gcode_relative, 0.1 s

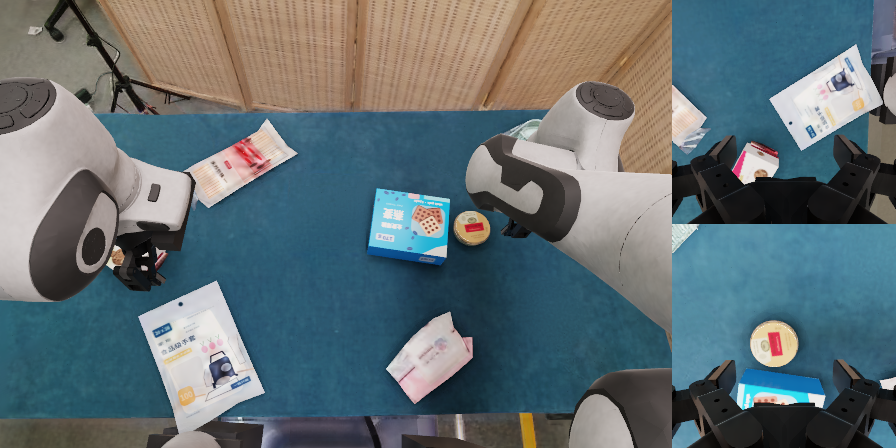R 498 -303 157, 1 1 -100, -100 -7 -1, 85. L 329 259 307, -2 0 -100, -100 0 2, 85. Camera 140 -8 904, 38 3 -92, 7 -100 0

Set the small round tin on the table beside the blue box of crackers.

T1 G91 G1 X0.0 Y0.0 Z0.0 A0.0 B0.1 C0.1 S85.0
